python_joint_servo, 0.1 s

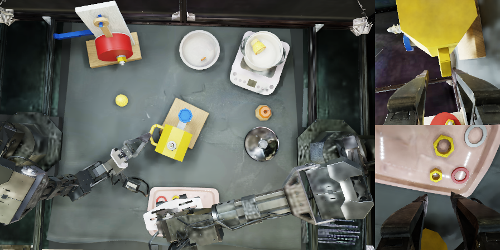R joints 18 33 -17 -1 72 -87, -157 10 74, 0 2 -100, -28 96 1, 30. L joints -26 32 55 118 86 -82, 34 92 78, 58 -82 -4, 5 9 -99, 33. Camera 3 -17 860, 9 -1 -100, 3 -100 1
right.servo_j([0.323, 0.574, -0.296, -0.011, 1.265, -1.513])
right.gripper.move(0.030)
left.servo_j([-0.453, 0.557, 0.953, 2.060, 1.506, -1.431])
left.gripper.move(0.033)

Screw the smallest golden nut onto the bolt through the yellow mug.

right.servo_j([0.329, 0.596, -0.289, -0.011, 1.245, -1.505])
right.gripper.move(0.029)
left.gripper.move(0.034)
